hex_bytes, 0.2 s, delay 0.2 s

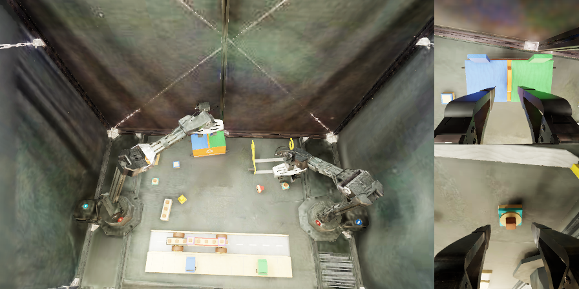R 337 1199 381, 4 97 -25, 98 1 18, 49. L -50 1086 580, -2 98 21, 99 -1 13, 32. Camera 1240, 0 90 44, 100 0 0

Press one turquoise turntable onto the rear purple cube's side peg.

8057FC84E80080080015D8037FF8887F48077FF68F
